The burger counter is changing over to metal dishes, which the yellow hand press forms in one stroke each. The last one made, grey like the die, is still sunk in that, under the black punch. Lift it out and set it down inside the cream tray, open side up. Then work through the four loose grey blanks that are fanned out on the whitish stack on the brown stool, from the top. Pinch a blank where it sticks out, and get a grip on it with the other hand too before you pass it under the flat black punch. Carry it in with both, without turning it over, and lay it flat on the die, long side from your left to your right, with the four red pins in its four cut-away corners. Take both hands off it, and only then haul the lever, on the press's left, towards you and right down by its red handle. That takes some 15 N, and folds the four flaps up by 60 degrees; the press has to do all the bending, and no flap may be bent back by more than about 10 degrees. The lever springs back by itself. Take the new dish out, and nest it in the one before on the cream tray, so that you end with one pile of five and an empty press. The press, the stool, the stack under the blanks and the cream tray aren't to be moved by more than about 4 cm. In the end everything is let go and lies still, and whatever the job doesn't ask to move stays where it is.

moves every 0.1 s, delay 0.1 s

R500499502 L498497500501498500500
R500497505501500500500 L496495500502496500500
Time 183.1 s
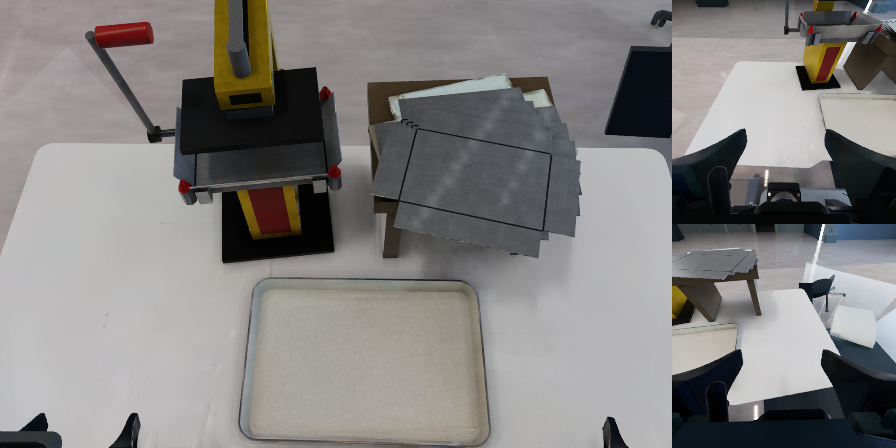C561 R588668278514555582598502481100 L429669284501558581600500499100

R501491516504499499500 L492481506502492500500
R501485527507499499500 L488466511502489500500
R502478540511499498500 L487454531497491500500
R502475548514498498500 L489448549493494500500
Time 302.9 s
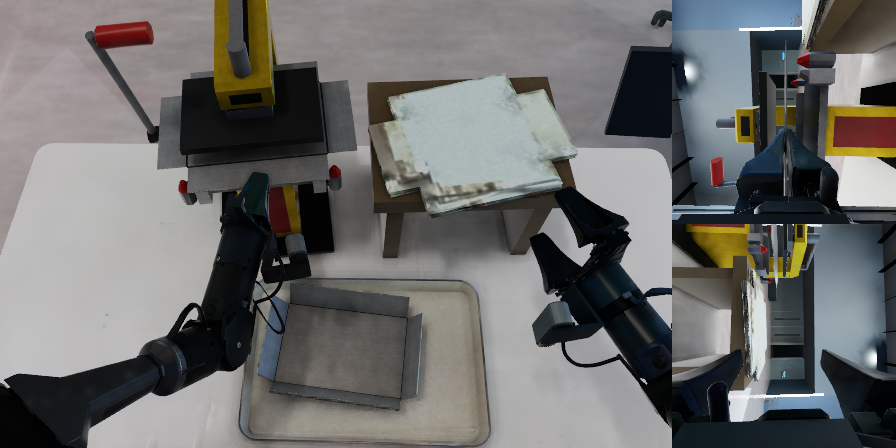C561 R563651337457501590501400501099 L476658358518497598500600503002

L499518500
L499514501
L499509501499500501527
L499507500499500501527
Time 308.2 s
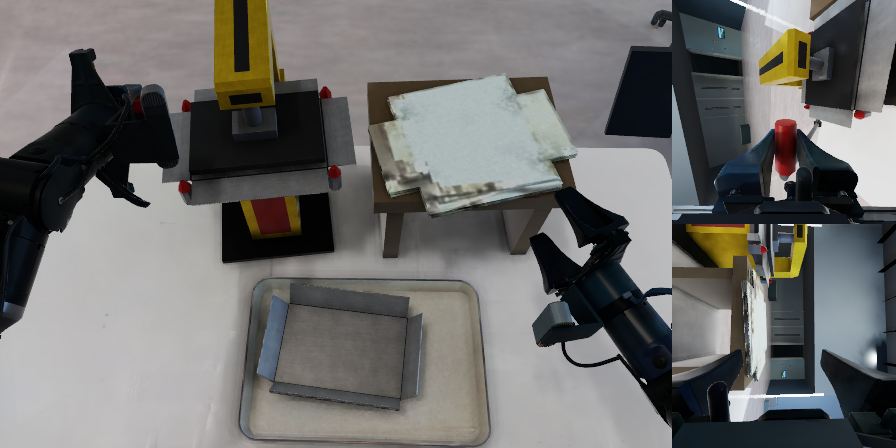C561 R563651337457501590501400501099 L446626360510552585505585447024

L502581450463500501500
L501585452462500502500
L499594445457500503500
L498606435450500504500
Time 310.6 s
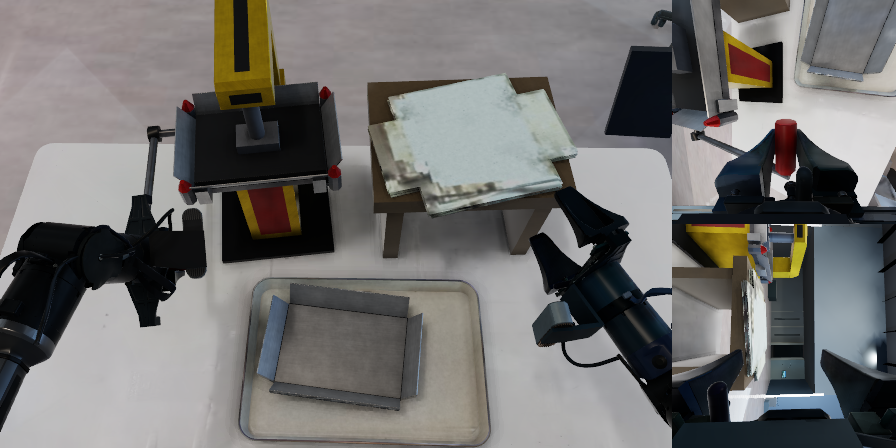C561 R563651337457501590501400501099 L448670333514591539509538408024

L492540474480502505500
L492540474480502505500
L492540474480502505500
L492540474480502505500
L492531478484502505500
L493523482487502505500
L494503491496502504500
L495483500504501504500
L496466509511501504500
L496450519518501503500
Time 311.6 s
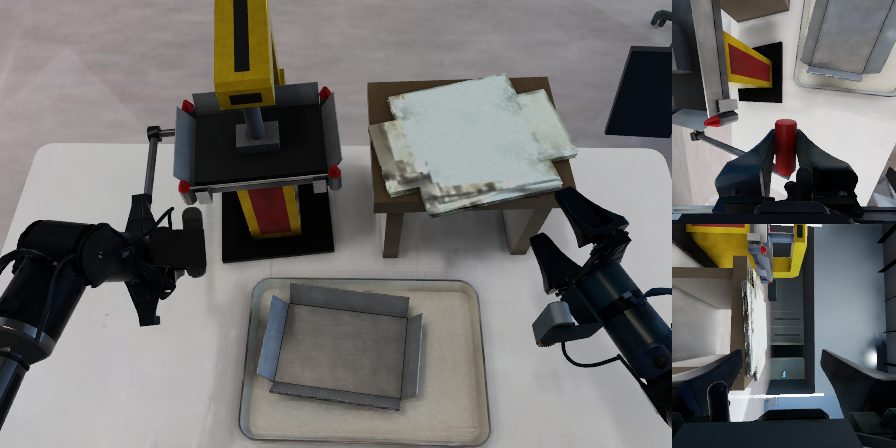C561 R563651337457501590501400501099 L448669333514591539509538408024

L496445522521501503516
L497448524521501503516
L498465518515500502510
L500481507508500502500
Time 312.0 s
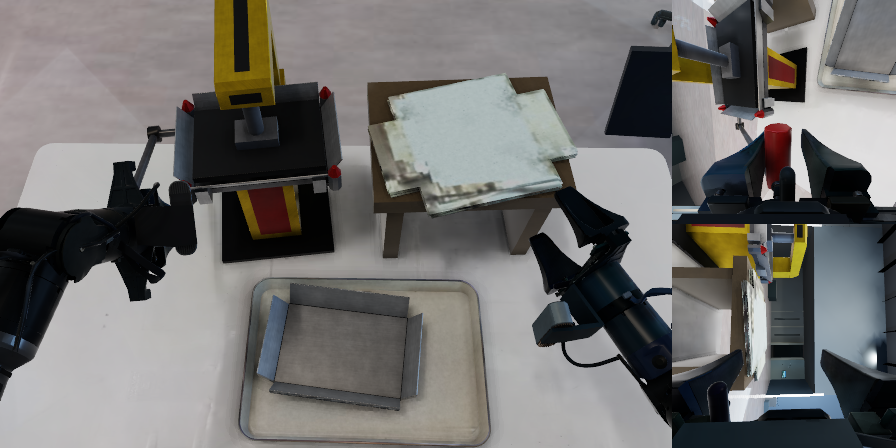C561 R563651337457501590501400501099 L448655340513583555508554417039

L513491503504501502500
L526492503503501502500
L540493507502501501500
L547496511501501500500
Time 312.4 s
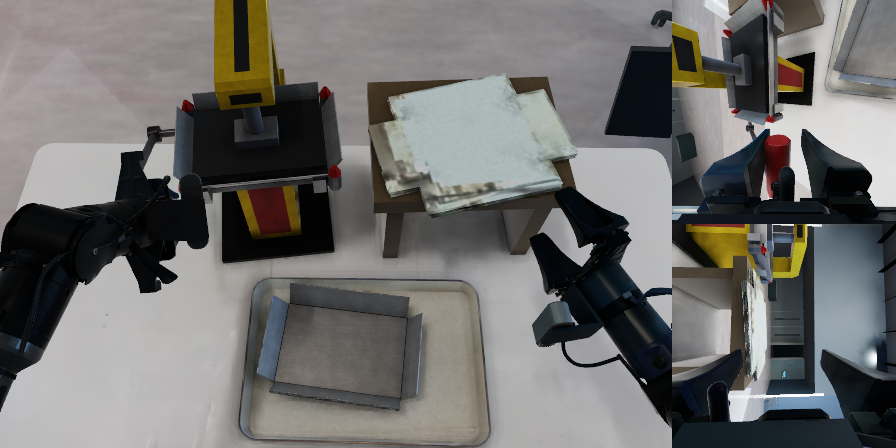C561 R563651337457501590501400501099 L453652341512580559508558419039

L542502518500502499484
L535507522500503498484
L528509527501503497492
L527507530503504496500
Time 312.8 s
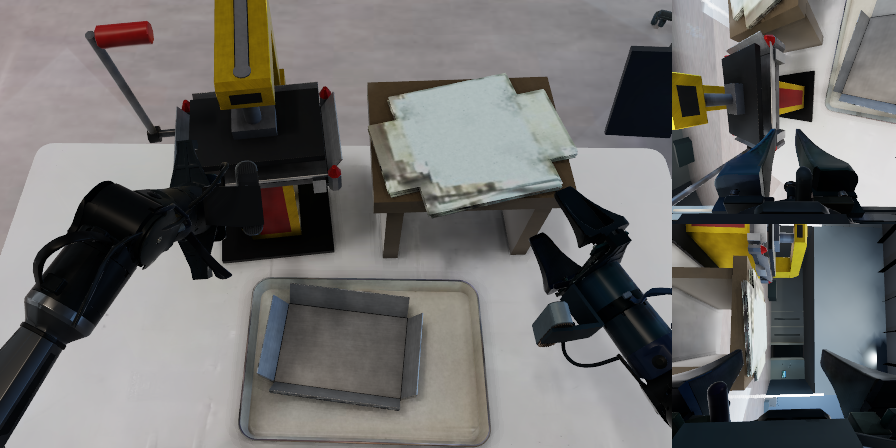C561 R563651337457501590501400501099 L466654346515581557507557418024

L524502525504503495500
L519499518504503496500
L512496511503503498500
L507494506503502499500
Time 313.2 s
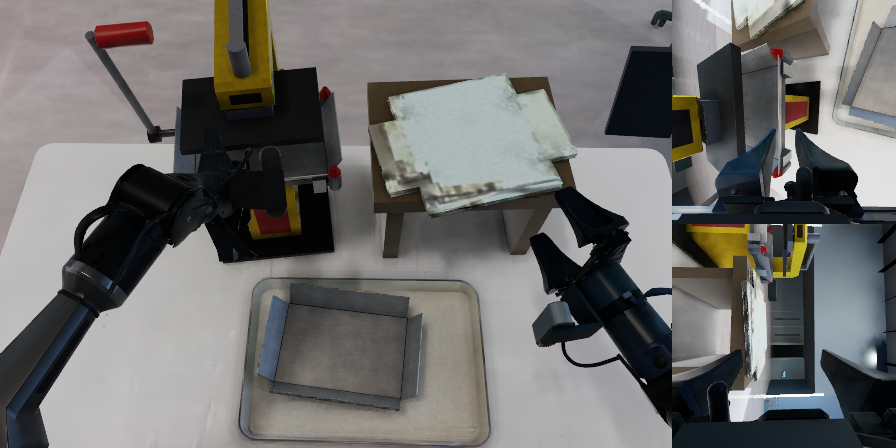C561 R563651337457501590501400501099 L472658352518580557508557418024

L505494504503502499500
L504494503503502500500
L504494503
L503495502
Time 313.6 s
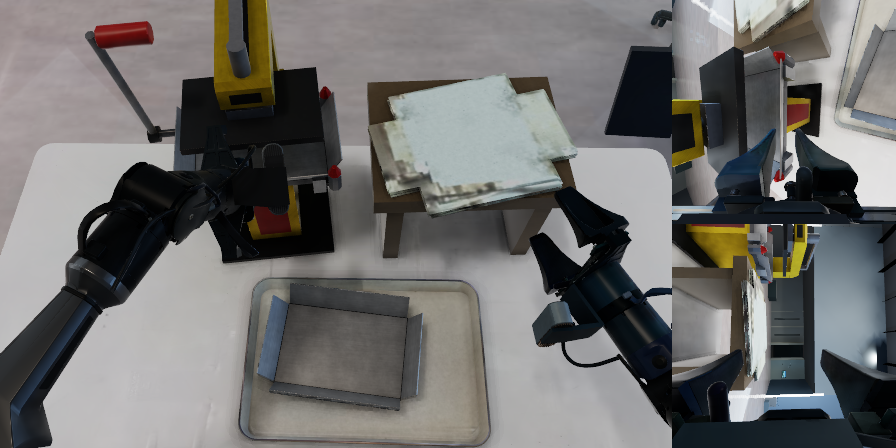C561 R563651337457501590501400501099 L473657353520579558508557418024

L503495502
L501496502
L501498501
hold
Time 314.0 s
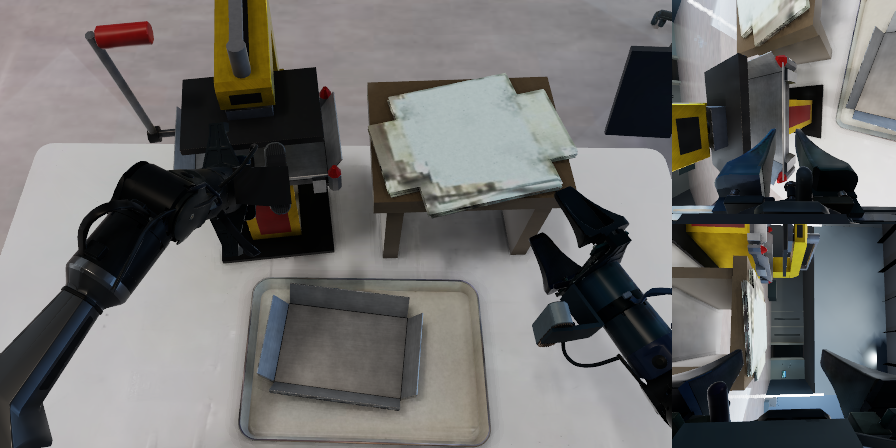C561 R563651337457501590501400501099 L474656354520578559507559419024

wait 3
L500504504497500500500
L501508509495500499500
L502514513493500499500
L502520514491499499500
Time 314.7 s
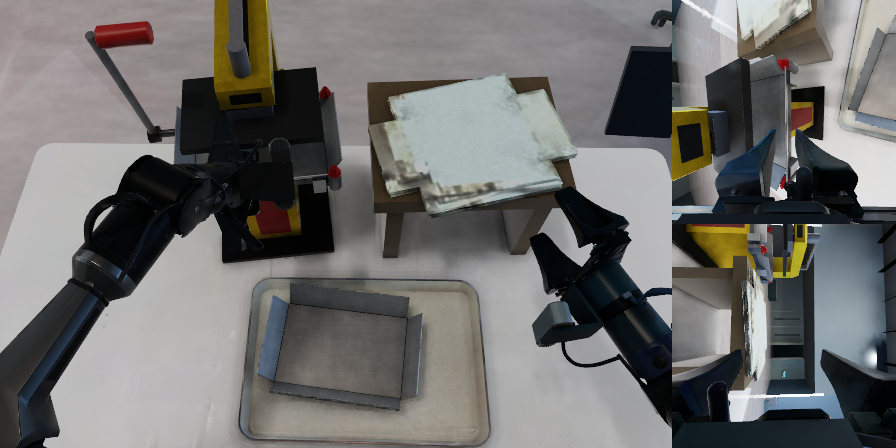C561 R563651337457501590501400501099 L475657356521579558506558419024

L502520512493499499500
L501518509495499499500
L500512505497499499476
L500505503499499499476
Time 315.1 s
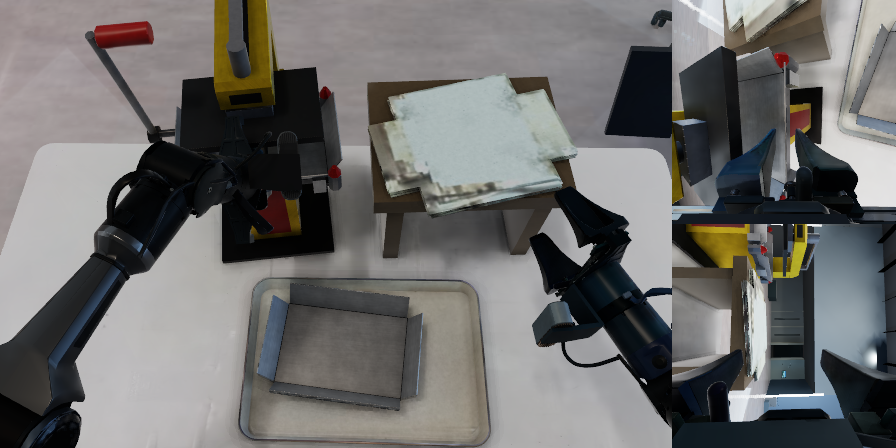C561 R563651337457501590501400501099 L476663359521583552506552415017

L499501502500499499490
hold
L498501501
hold
L499496500
L499492500499500500498
L499482500
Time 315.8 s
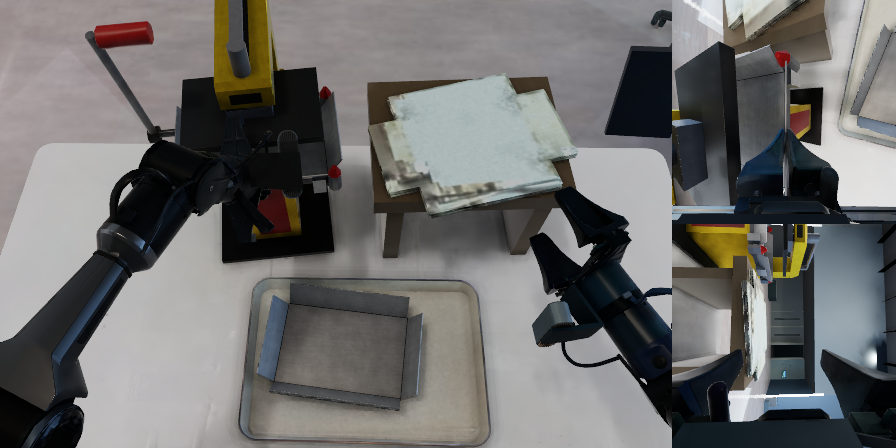C561 R563651337457501590501400501099 L477664360521583552507552415002

L499473500498501500499
L499468500
L499466500
L499472498
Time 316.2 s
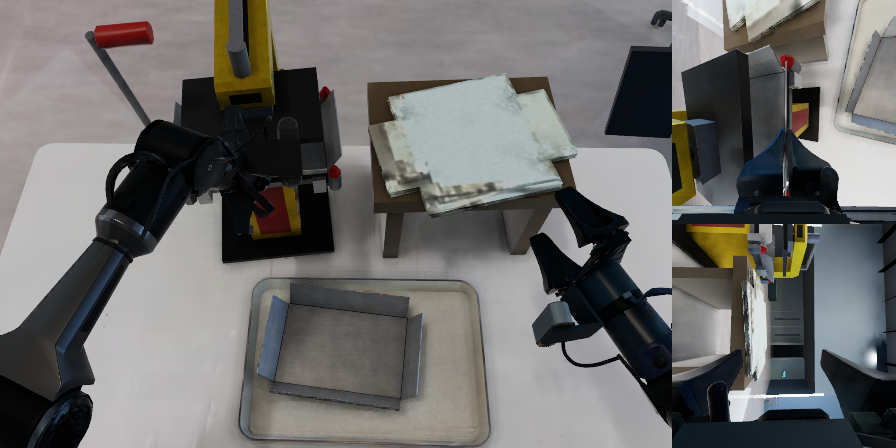C561 R563651337457501590501400501099 L476659360520585548507548412002

L499479497
L501485488
L502486480503500498498
L504487464503500498498
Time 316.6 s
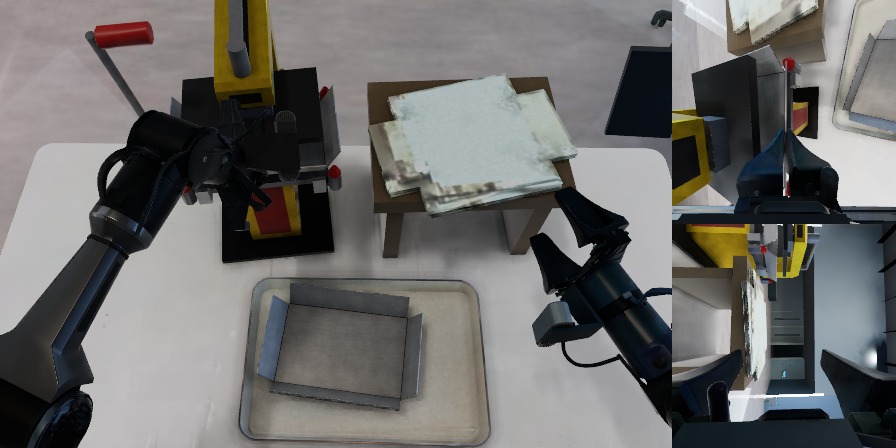C561 R563651337457501590501400501099 L476657359520586547506547412002

L506487452503499498498
L506488444503499498498
L506490442503499499498
L507491441503499499498
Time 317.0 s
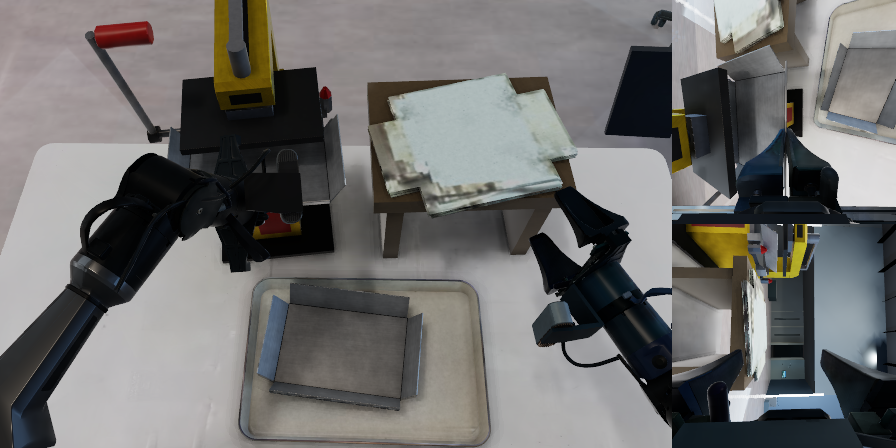C561 R563651337457501590501400501099 L478656343521586546506546412002

L507492441503499499498
L506492444503500499498
L505493448503501499498
L506499456503502499498
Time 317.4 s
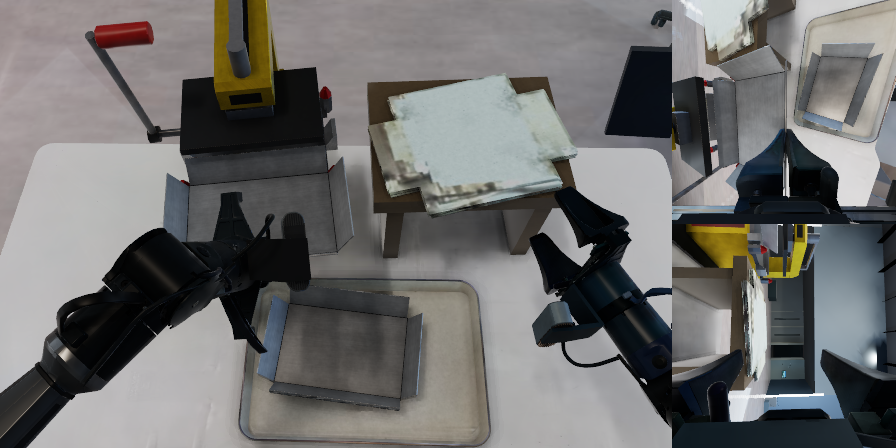C561 R563651337457501590501400501099 L480655324521586547507547412002

L507503464503503499498
L513513471503506499498
L519522473503509498498
L526531475503511497498
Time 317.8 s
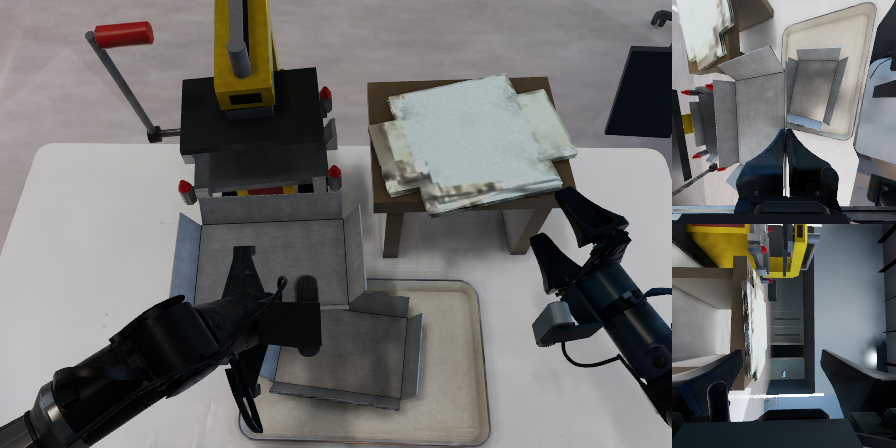C561 R563651337457501590501400501099 L483659311522586545502546411002

L531535476502512497498
L534537480502510497498
L535540485501509497498
L531538491500506498498
